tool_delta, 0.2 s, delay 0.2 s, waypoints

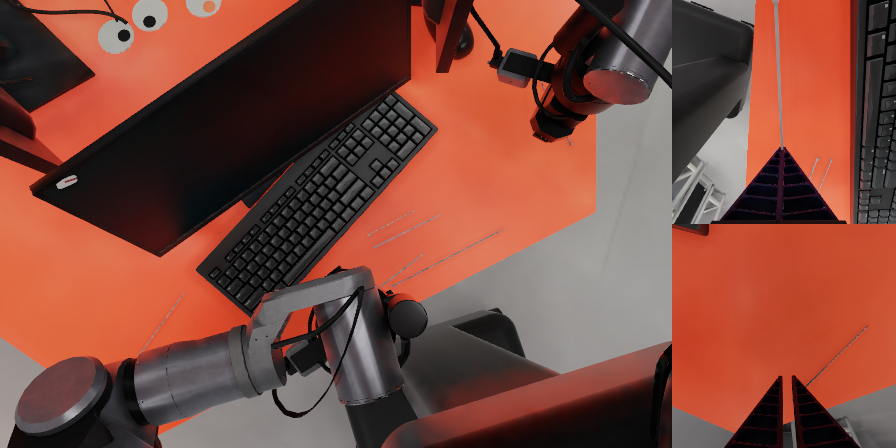R 319 810 248, -4 100 2, 47 1 88, 12. L 35 798 -34, 3 100 3, -61 0 79, 1. Camera 866, 0 99 10, 100 0 0

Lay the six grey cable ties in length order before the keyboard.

R493519499499496518499 L452483504501501507499
